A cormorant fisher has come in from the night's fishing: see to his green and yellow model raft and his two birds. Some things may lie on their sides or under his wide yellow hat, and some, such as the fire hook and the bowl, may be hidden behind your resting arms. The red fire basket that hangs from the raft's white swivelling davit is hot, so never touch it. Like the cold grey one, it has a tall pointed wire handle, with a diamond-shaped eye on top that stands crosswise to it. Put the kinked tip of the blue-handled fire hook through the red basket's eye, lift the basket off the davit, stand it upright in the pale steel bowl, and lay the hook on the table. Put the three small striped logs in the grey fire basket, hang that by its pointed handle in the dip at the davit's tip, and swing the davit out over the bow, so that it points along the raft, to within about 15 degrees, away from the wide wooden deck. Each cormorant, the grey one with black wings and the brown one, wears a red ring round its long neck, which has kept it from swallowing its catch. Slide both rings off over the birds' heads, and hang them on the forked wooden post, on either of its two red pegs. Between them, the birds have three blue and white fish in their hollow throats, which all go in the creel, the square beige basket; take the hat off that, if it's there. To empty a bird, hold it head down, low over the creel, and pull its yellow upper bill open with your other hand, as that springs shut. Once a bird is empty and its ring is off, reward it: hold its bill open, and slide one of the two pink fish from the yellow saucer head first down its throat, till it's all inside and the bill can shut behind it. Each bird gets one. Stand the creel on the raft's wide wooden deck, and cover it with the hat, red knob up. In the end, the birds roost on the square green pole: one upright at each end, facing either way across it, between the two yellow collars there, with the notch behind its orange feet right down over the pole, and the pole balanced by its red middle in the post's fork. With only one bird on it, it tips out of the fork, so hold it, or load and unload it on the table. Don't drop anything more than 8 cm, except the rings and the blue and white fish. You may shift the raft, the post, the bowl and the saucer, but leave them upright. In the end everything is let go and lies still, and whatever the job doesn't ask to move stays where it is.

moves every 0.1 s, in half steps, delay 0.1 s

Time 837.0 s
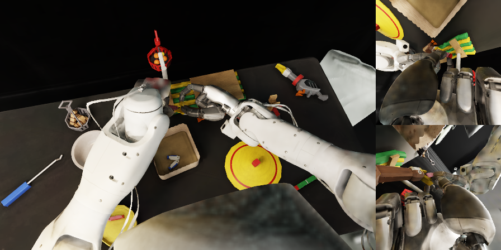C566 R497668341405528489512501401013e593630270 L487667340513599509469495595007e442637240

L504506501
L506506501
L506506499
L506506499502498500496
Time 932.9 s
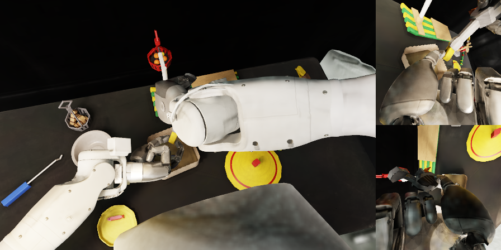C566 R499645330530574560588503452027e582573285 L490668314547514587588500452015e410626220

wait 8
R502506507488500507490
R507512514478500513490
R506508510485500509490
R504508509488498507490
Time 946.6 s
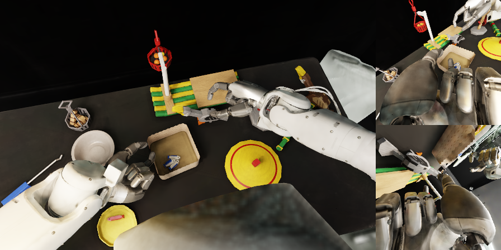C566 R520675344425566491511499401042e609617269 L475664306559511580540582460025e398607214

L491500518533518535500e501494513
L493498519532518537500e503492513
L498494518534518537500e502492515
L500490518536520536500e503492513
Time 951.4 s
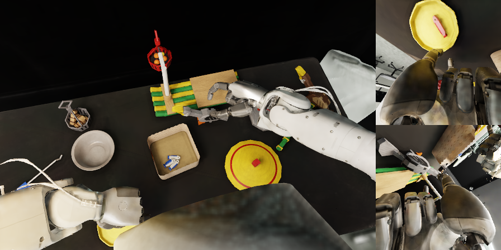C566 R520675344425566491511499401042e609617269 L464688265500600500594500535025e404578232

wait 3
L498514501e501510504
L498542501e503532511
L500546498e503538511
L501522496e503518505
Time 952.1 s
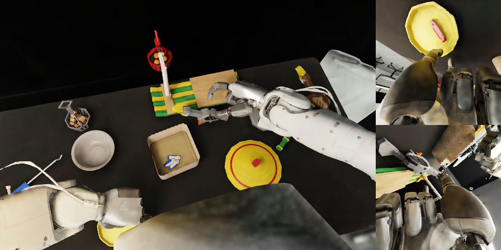C566 R520675344425566491511499401042e609617269 L464693265500600500594500535025e404581234

L500504500
hold
hold
hold
L500500500500500500476
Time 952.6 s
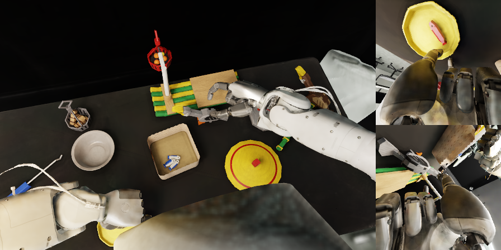C566 R520675344425566491511499401042e609617269 L464695265500600500594500535025e404583234

L500500500500500500476
hold
hold
hold
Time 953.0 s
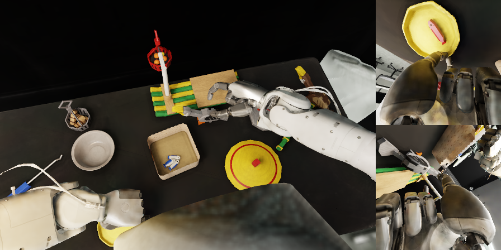C566 R520675344425566491511499401042e609617269 L464695265500600500594500535001e404582234

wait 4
L500472500
L500442500
L500416500
L498400500e491430461
L497442503e500452482
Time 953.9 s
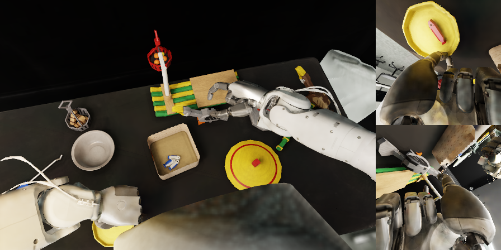C566 R520675344425566491511499401042e609617269 L464681265500600500594500535001e402576228

L500486502
hold
hold
hold
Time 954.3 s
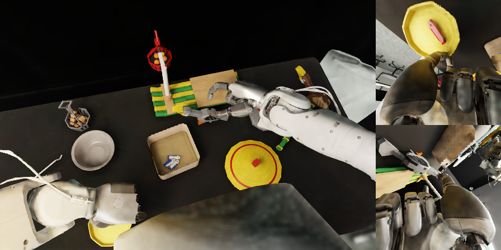C566 R520675344425566491511499401042e609617269 L464676265500600500594500535001e402571227

hold
L503502503e501504502
L516508510500494500500e502510509
L530514520502488499500e504522517
L545518528504482499500e506532524
L558522533503478497500e509544529
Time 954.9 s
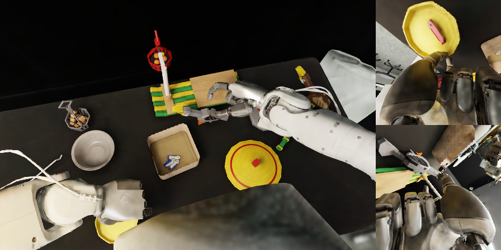C566 R520675344425566491511499401042e609617269 L469678268500600502591499541001e402575229

L569524536503474497500e511556530
L576526535503468497500e514566528
L576526535503466495500e515572524
L574524533501464494500e518578519
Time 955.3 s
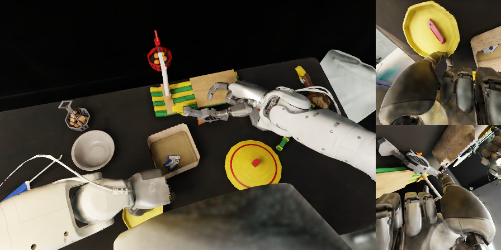C566 R520675344425566491511499401042e609617269 L484683276502600505580495560001e405587235

L569520529501460496500e520584511
L559518527499460498500e520586503
L548516522497460497500e522582495
L535516517494460499500e521576489
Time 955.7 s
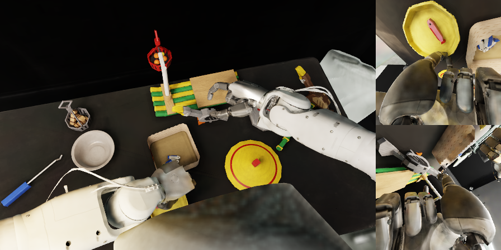C566 R520675344425566491511499401042e609617269 L497687283503600506559493581001e409605237

L522516512494464501500e521570482
L511516505494468501500e517560480
L503512503494474501500e515548481
L500510500493480502500e512536484
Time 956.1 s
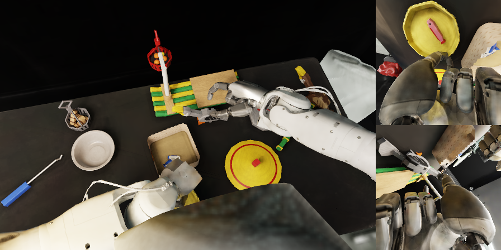C566 R520675344425566491511499401042e609617269 L501690286501600502536497593001e413618233

L500506500496488501500e508520492
Le503506497
hold
hold
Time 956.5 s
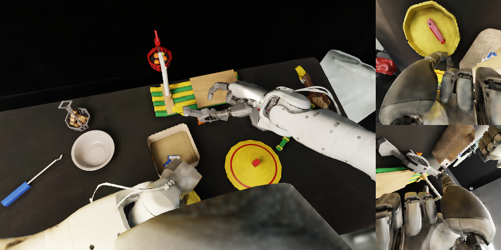C566 R520675344425566491511499401042e609617269 L501691286501600500529500596001e414623231

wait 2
L500506500e502502500
L500518500e506506501
L500520502e506508501
L502508500e504504501
hold
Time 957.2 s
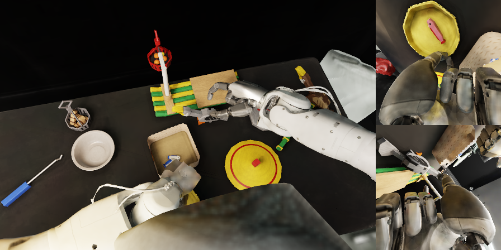C566 R520675344425566491511499401042e609617269 L501694286501600500528500596001e415623232

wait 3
L500500500500500502522
L500500500500500502522
L500500500500500500514
hold
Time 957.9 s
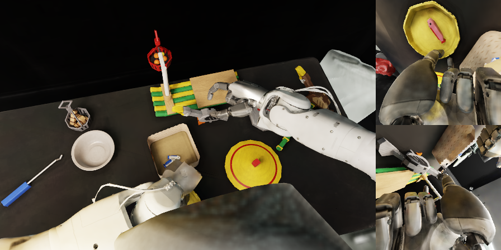C566 R520675344425566491511499401042e609617269 L501694286500600500529500596019e415623232

hold
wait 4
L500474500
L500448500
L498466501
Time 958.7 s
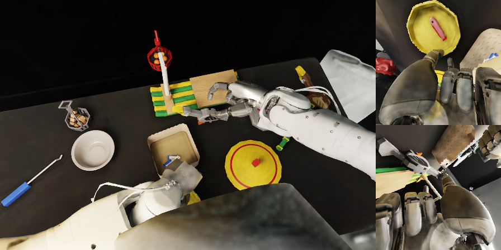C566 R520675344425566491511499401042e609617269 L501690286501600500529500596019e414623232

L498494501
hold
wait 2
L506500499500504500500e501498504
L523498498501512496500e505492514
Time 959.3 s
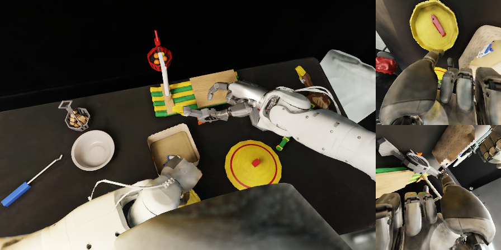C566 R520675344425566491511499401042e609617269 L501688286500600500529500596019e414621232

L546492497502524490500e510484525
L561488496505536487500e514476536
L566488490506546485500e518468546
L563488480507554487500e521460548
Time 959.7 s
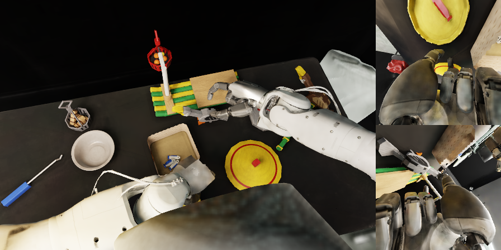C566 R520675344425566491511499401042e609617269 L511686285508600501549495587019e416617238

L551490476508560492500e524450551
L534496471507564498500e528444552
L514500468506566501500e529440548
L491504469507566506500e529438542
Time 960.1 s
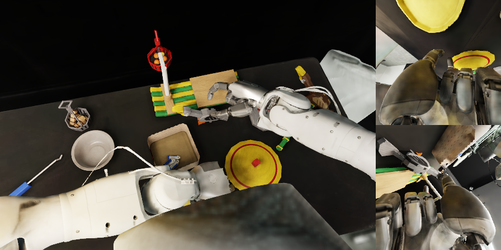C566 R520675344425566491511499401042e609617269 L521685279514599500582489555019e422606249

L471508476505562512500e528438536
L457508483505554514500e526444527
L453506490505546514500e522452520
L460504496503534513500e517464515
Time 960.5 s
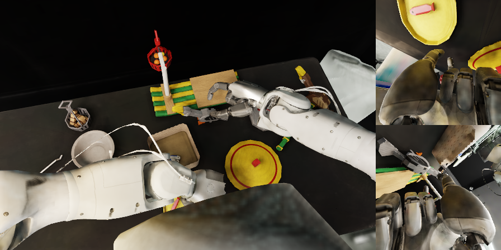C566 R520675344425566491511499401042e609617269 L514687274505600499599495515019e427594256

L476500498500518508500e510478509
L492500500500506502500e503492503
hold
hold
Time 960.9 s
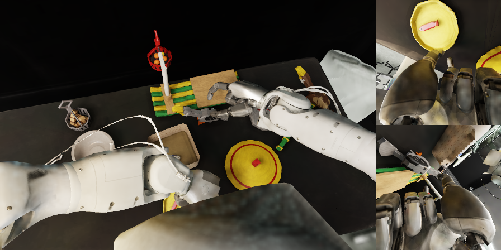C566 R520675344425566491511499401042e609617269 L509687274500600499600500503019e429590258

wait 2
L500516500e504510501
L498546500e510530502
L498552500e512534503
L500524498e506516501
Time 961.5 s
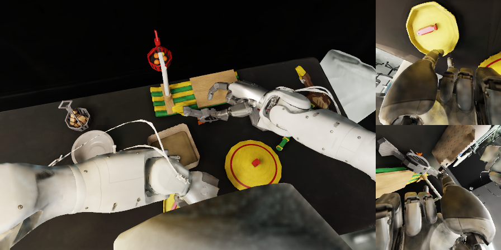C566 R520675344425566491511499401042e609617269 L509693274500600499600500502019e430593258

L502504500
hold
hold
hold
L502500500500498498479
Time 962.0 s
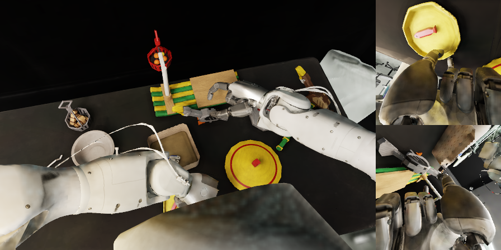C566 R520675344425566491511499401042e609617269 L509695273500600499600500502019e431595258

L500500500500498498479
hold
hold
hold
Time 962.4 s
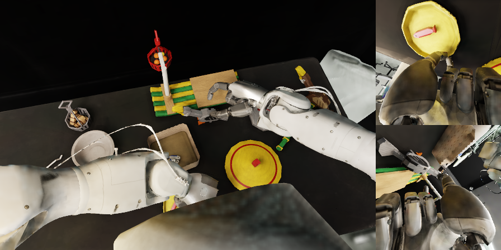C566 R520675344425566491511499401042e609617269 L509695273501600499600499503002e430595258

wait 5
L500482500
L500464500
L482454498e490448498
L465450493e480436491
L478470499
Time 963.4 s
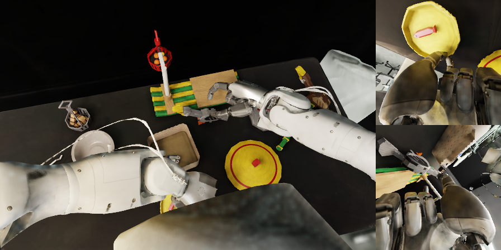C566 R520675344425566491511499401042e609617269 L507687273501600499600499503001e429589257

L494494499
hold
hold
hold
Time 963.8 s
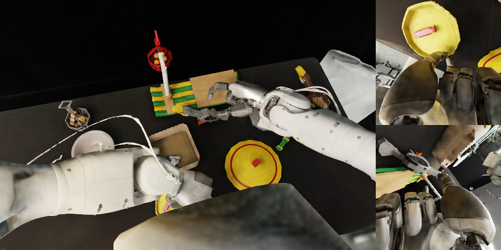C566 R520675344425566491511499401042e609617269 L505685272501600499600499503001e427586256

L506500499e502504500
L524504496499492496500e500518500
L548506491500484492500e497538497
L565506487499476489500e496556493
L573506487497470487500e495570488
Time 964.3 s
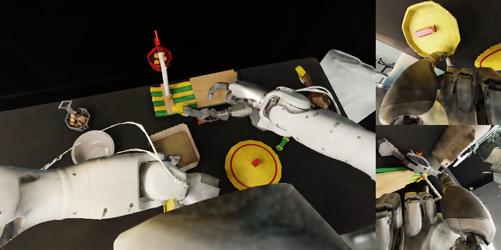C566 R520675344425566491511499401042e609617269 L512686271506600499599494512001e426591256

L574502492497464487500e495580480
L570498499495456488500e495588472
L558498506494450490500e495592464
L538500513496448493500e497590454
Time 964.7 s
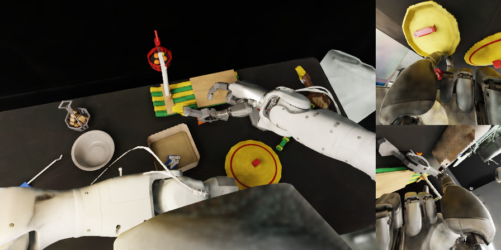C566 R520675344425566491511499401042e609617269 L528686271515599500590486542001e425609251

L518502521495446497500e497588446
L494506523491444502500e499582438
L472514520490444508500e500574434
L456518520493448511500e500562434
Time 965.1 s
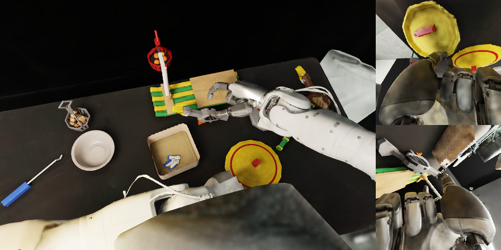C566 R520675344425566491511499401042e609617269 L530686275515599502565488575001e425627239

L445520515493454513500e500552434
L438522507492460515500e500542440
L444522503493466513500e500532449
L455518499493476511500e501522463
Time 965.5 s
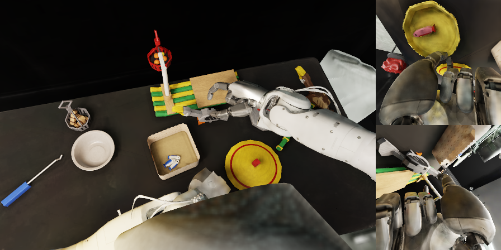C566 R520675344425566491511499401042e609617269 L518691278505600501537497593001e425637226

L471510499496488507500e501512480
L490502500e500504492
hold
hold
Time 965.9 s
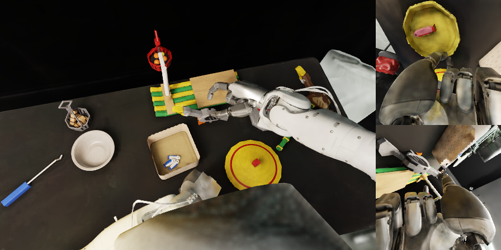C566 R520675344425566491511499401042e609617269 L513692278501600499529501596001e425640221

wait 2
L500506500e502502499
L500516500e505504497
L502516500498500500500e504504499
L502508499e504502501
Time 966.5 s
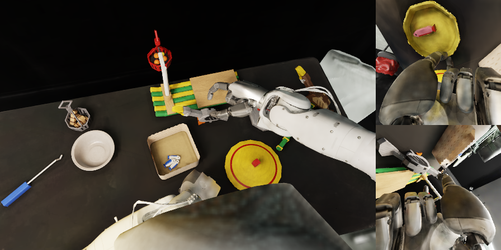C566 R520675344425566491511499401042e609617269 L513694279500600499529501596001e425640221

hold
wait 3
L500500500500500500522
L500500500500500500522
L500500500500500500515
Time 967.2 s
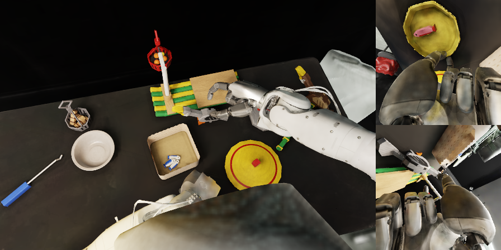C566 R520675344425566491511499401042e609617269 L513695279500600498529501596012e425640221

hold
hold
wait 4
L498472500
L496444499
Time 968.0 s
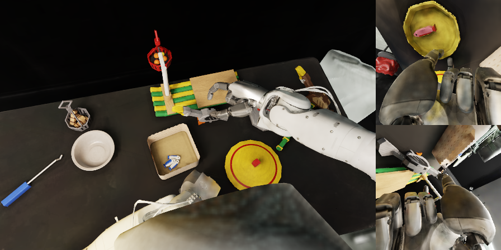C566 R520675344425566491511499401042e609617269 L513694278500600498529502596019e425640221

L468432496
Re500500500 L470460495e472480495
Re500500500 L487492501e485484509
Re500500500 Le492486515
